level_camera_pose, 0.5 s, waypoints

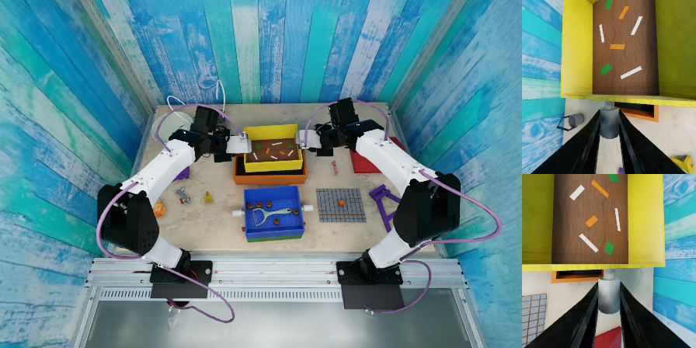R 145 675 501, -50 77 40, -4 -48 88, 22. L -98 676 489, 48 76 44, 5 48 -88, 22. Camera 852, -2 87 49, 100 2 0
R536669375450577540496452588022 L475669372548576544505548412022

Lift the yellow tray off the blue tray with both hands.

R537671410450575543498449586000 L477670409549574546502551414000
